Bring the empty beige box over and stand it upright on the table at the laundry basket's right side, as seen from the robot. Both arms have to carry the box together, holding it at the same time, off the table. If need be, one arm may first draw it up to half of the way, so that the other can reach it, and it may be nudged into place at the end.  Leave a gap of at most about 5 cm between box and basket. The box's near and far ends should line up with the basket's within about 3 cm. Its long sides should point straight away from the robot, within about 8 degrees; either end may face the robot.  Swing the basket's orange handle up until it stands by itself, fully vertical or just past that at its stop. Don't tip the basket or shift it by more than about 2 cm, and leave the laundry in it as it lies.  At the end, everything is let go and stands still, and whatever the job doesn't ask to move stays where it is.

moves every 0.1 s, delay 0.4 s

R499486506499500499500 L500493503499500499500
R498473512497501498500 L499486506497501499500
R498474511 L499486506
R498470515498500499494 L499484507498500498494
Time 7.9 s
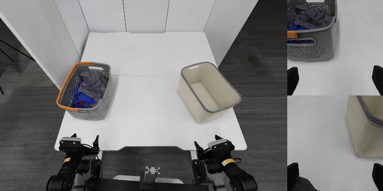C557 R576680305481554582596494526100 L434675307506548588600503492100

R498467520497500498494 L499482509498500498494
R498461525497500498500 L499479510497500498500
R499462530497500498500 L499477512497500498500
R500464533497500498500 L500478513497500498500
R502467534497500498500 L500479513497501498500
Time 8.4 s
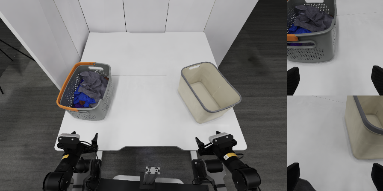C557 R576673308483559579597494525096 L434671308507551586600502491096

R504470537498500499493 L501480514497501498493
R505473539498500499493 L501481515497500498493
R507475540498500499500 L501482516497500499500
R508478541498500499500 L502483517497500499500
R510480541498500500500 L502484518497500499500
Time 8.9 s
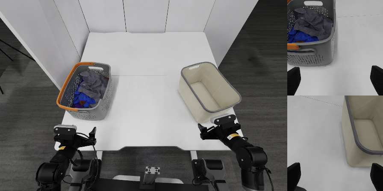C557 R577659320486565575596492525093 L434662313509554584600499490093

R511483542497500500500 L503484518497500499500
R513486542498500500493 L504485518497500498493
R515489542498500500493 L505486519497501498493
R516491541498500500500 L505487519497501499500
R518494541498500500500 L507488519497501499500
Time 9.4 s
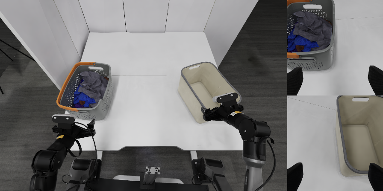C557 R580650336487568572597492524088 L435654319509557582599498490088

R519496541 L508488520497501498500
R520498540498500501500 L508489520497500499500
R521499539498500501493 L507490520498499499493
R523502538498500501493 L507491520498499499493
R523504537 L507491520497499500500
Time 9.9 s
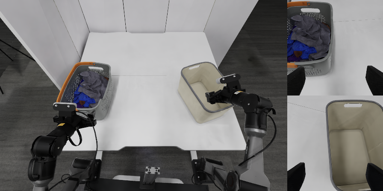C557 R587648353488572568597494524082 L437648326511559580599497489082

R524507536 L509491521
R525508535499500501500 L510492521497500500500
R526508534 L509494520
R528509533499501501493 L510495520497500499494
R529512532499500501493 L511496520498500499494
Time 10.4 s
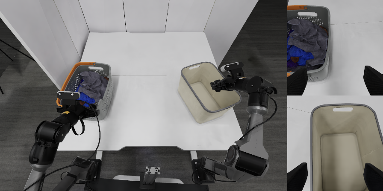C557 R597650369487574566597495524076 L440644335512562578599496489076

R528513530 L512496520498500500500
R528515528 L513496520
R529516527500500501500 L513496521498500500500
R529517526 L513497520
R531519525500501501494 L514498520498500500493
